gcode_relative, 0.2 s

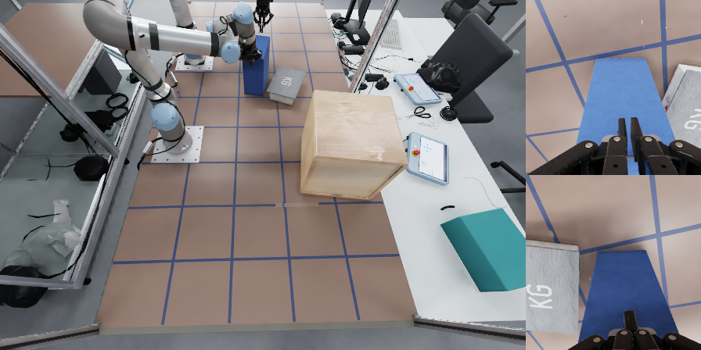R 399 -31 259, 8 37 -93, -98 20 0, 0. L 460 271 260, -8 -37 -93, 98 -21 0, 9. Camera 421 -1124 993, 3 49 -87, 100 -3 2

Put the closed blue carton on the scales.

T1 G91 G1 X1.2 Y4.2 Z-8.6
T2 G91 G1 X-1.3 Y-3.8 Z-8.6 A0.0 B0.0 C0.0 S0.3
